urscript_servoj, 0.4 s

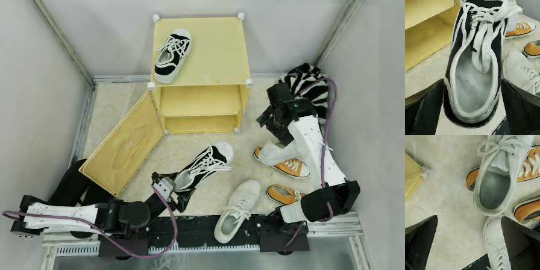R joints 11 85 89 -76 18 57, 297 -271 227, 34 -25 -91, -74 -67 -10, 85. L joints -93 37 32 -4 -47 -6, 111 57 257, 71 -70 -9, -71 -71 0, 70. Camera -113 4 996, 47 -1 -88, -3 -100 0
servoj([0.1912, 1.4869, 1.5545, -1.3254, 0.3197, 0.9909]) # right
rq_move(1) # right
servoj([-1.6173, 0.6430, 0.5565, -0.0674, -0.8226, -0.1130]) # left
rq_move(47) # left

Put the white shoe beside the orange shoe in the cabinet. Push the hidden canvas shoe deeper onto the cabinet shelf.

servoj([-0.0088, 1.5944, 1.6315, -1.3953, 0.3341, 1.0141]) # right
rq_move(0) # right
servoj([-1.4576, 0.6118, 0.5701, -0.1427, -0.9226, -0.1396]) # left
rq_move(168) # left
